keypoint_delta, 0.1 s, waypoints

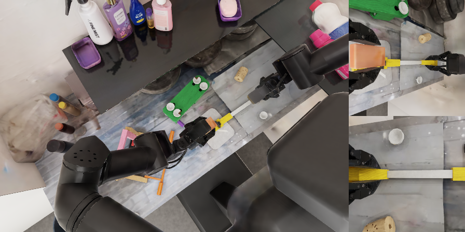R 414 911 313, 9 99 7, -56 0 83, 24. L 148 861 153, 60 65 47, 60 2 -80, 50. Camera 950, 0 98 22, 100 0 0

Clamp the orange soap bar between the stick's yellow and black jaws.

R498500500489500520516500480 L518511495481498524532500461
